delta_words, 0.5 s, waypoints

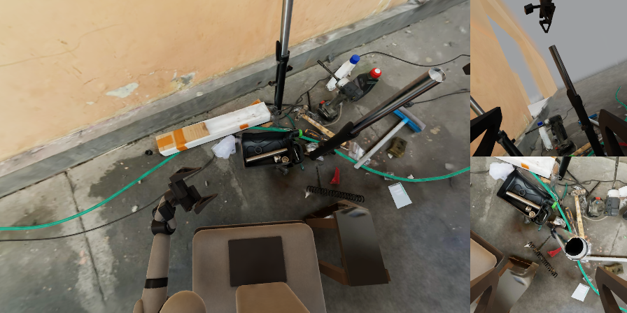R 423 227 250, -23 94 26, 74 0 67, 88. L -62 543 81, 84 -47 29, 50 42 -76, 89. Camera 946, 4 96 29, 100 -4 0

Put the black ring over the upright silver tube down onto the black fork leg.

R left 5 up 2 away 2 ccw 1 open 2 L right 0 tipaway 0 open 1
